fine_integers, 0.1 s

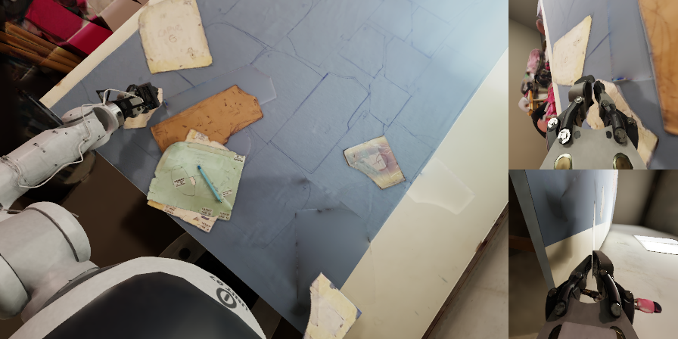R 119 -280 80, 93 29 -24, 23 6 97, 2. L 356 560 49, 86 8 -50, -33 -67 -66, 0. Camera 216 22 882, 18 15 -97, 64 -77 0
11922,-28004,7960,12023,16309,12871,172,35588,56032,4927,-22020,9122,-12143,0

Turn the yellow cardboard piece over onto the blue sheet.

12143,-27982,8240,11937,16234,12923,0,35581,56030,4907,-22034,9114,-12155,0
